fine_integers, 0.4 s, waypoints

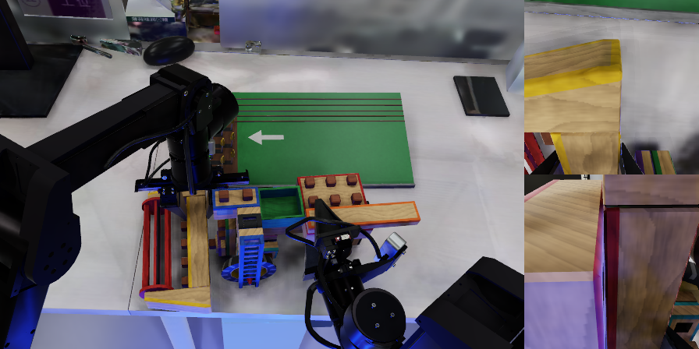R 337 -81 113, 94 34 2, 2 1 -100, 79. L 370 104 43, -16 -3 -99, 19 -98 0, 31. Camera -1 -2 701, 57 1 -82, 8 -100 4
33652,-8140,11306,-13342,9407,-9568,7923,36984,10403,4253,31006,2906,-2532,3148

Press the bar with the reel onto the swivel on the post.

33641,-8200,11305,-13387,9452,-9629,3852,36995,10007,3882,31020,2756,-2704,0
